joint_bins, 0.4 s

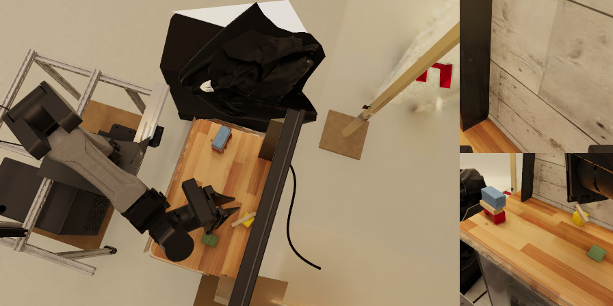R joints -26 84 36 9 -63 -45, 351 -21 111, 72 64 -29, 69 -70 17, 23. Camera 369 -92 962, -7 22 -97, 95 31 0

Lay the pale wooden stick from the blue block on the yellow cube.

128 128 128 128 128 128 77
